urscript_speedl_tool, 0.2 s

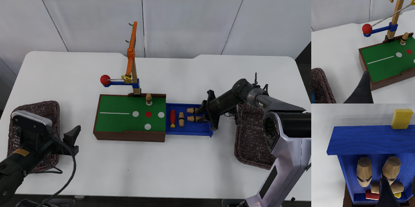R 185 797 376, -49 87 0, -4 -2 -100, 34. L -248 564 237, 27 53 80, 95 0 -32, 70. Camera 884, 1 88 48, 100 -1 0

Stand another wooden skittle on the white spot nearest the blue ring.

speedl(in_tool([0.000, 0.000, 0.029, 0.00, 0.01, 0.00]), a=5) # right
rq_move(169) # right
speedl(in_tool([0.000, 0.000, 0.000, 0.00, 0.00, 0.00]), a=5) # left
rq_move(74) # left
